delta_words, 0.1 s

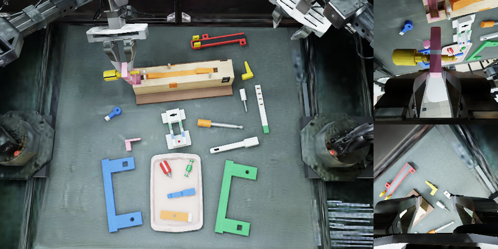R 269 764 454, -3 100 9, 78 8 -62, 45. L -154 802 358, 12 74 -66, 98 -18 -1, 16. Camera 993, 1 97 25, 100 -1 0

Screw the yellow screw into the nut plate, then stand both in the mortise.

R right 0 open 1 L left 2 down 7 away 9 tipnear 2 ccw 2 tipleft 4 close 16
